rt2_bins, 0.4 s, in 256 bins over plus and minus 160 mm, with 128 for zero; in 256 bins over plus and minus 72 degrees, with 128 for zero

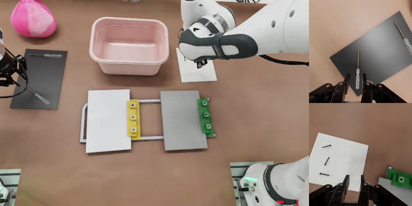R 495 -297 112, -5 -31 -95, -96 -26 14, 25. L 399 419 118, 0 0 -100, 80 -60 1, 27. Camera 10 -9 859, 37 -11 -92, -4 -99 10

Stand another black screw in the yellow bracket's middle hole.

0 174 123 100 124 119 108 180 128 128 128 128 128 128 172
